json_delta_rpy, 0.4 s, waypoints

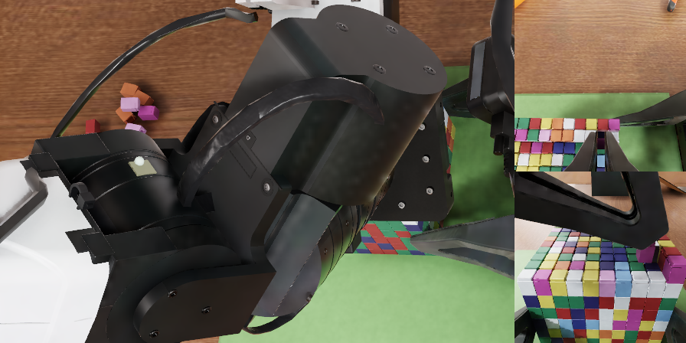R 326 10 28, -2 99 -14, 100 2 0, 81. L 343 27 86, 73 2 -69, 2 -100 0, 6. Camera 25 -203 698, 37 41 -83, 18 -91 -37

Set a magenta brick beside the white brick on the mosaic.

{"right": {"position": {"x": 0.3, "y": 0.0, "z": 0.4}, "rotation": {"roll": 0.2, "pitch": 0.7, "yaw": 0.3}, "grip": 0.83}, "left": {"position": {"x": 5.4, "y": -1.1, "z": -0.1}, "rotation": {"roll": 0.2, "pitch": -1.0, "yaw": -0.7}, "grip": 0.03}}
